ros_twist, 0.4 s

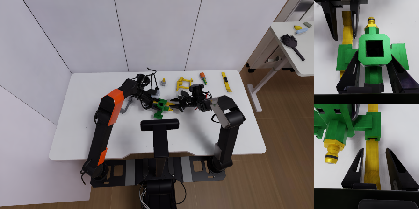R 348 -96 48, 24 84 -49, 95 -30 -3, 37. L 311 -27 78, -27 -76 -59, -95 32 2, 40. Camera -144 24 921, 49 -3 -87, -5 -100 1

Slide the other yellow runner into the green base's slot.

right_twist: {linear: {x: -0.015, y: -0.080, z: 0.046}, angular: {x: 0.00, y: 0.00, z: -0.04}}
right_gripper: {position: 0.037}
left_twist: {linear: {x: -0.001, y: 0.000, z: 0.001}, angular: {x: 0.00, y: 0.00, z: -0.02}}
left_gripper: {position: 0.000}
